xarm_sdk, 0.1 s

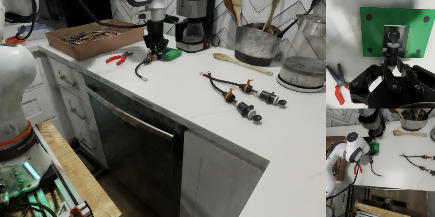R 650 139 19, -1 1 -100, 17 -99 -1, 27. Camera 37 -607 392, 54 61 -58, 75 -67 -2
arm.set_servo_cartesian([649.5, 139.0, 18.5, -179.5, 0.3, 9.9])
arm.set_gripper_position(277)

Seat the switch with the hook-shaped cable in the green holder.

arm.set_servo_cartesian([648.8, 138.8, 21.9, -178.8, 0.6, 9.9])
arm.set_gripper_position(467)
